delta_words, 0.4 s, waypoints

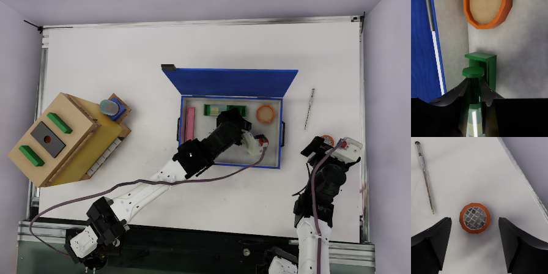R 257 841 18, 41 50 76, 88 0 -47, 66. L -14 826 118, 54 65 54, -5 67 -74, 13. Camera 896, -13 99 5, 99 13 0

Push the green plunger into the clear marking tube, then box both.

R close 1 L right 1 down 4 away 3 tipaway 1 tipright 1 close 13
